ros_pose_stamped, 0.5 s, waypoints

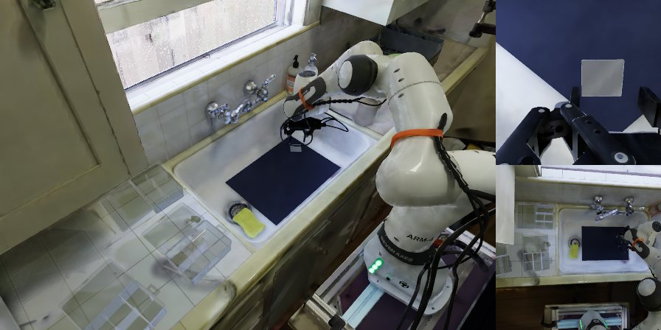R 614 -335 -112, 1 -2 -100, 71 70 0, 61. Camera -49 565 868, 51 -46 -73, -67 -74 0
pose: {position: {x: 0.6138, y: -0.3352, z: -0.1121}, orientation: {x: 0.386, y: 0.922, z: -0.006, w: 0.007}}
gripper: {position: 0.0614}

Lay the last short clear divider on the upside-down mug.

pose: {position: {x: 0.6138, y: -0.3338, z: -0.1631}, orientation: {x: 0.386, y: 0.923, z: -0.005, w: 0.007}}
gripper: {position: 0.0609}
